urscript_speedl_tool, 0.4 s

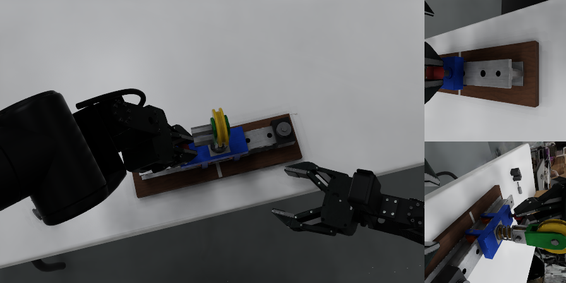R 120 780 138, -86 42 29, 32 0 95, 68. L -45 721 198, 50 86 12, -23 0 97, 18. Camera 825, 0 96 28, 100 0 0

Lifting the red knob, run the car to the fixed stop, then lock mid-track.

speedl(in_tool([0.000, 0.000, 0.000, 0.00, 0.00, 0.00]), a=5) # right
rq_move(90) # right
speedl(in_tool([0.007, -0.001, -0.003, 0.00, 0.00, 0.00]), a=5) # left
rq_move(255) # left
